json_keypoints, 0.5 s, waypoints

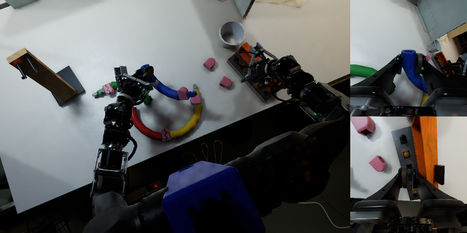R 259 -370 65, 36 3 -93, 6 -100 -1, 12. L 392 -12 128, 62 -65 -45, -37 -74 56, 30. Camera 93 12 919, 14 -6 -99, -41 -91 0
{"right": {"points": [216.6, -373.6, 177.0, 258.4, -354.4, 65.0, 260.4, -385.9, 64.8]}, "left": {"points": [318.3, 65.4, 181.9, 383.0, -30.9, 142.3, 401.6, 6.0, 114.4]}}

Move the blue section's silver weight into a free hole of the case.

{"right": {"points": [217.9, -373.1, 175.6, 260.8, -358.9, 63.9, 262.2, -378.9, 63.7]}, "left": {"points": [318.3, 65.2, 181.9, 388.6, -20.1, 134.0, 396.1, -5.3, 122.9]}}
